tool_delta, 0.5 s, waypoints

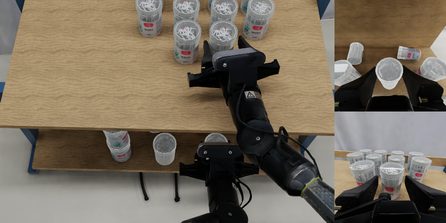R 108 648 470, -16 17 97, 99 0 16, 60. L 107 857 349, -1 50 87, 100 -1 1, 51. Camera 989, 0 89 46, 100 0 0

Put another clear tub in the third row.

R492513416520517474499 L527473398468490550459
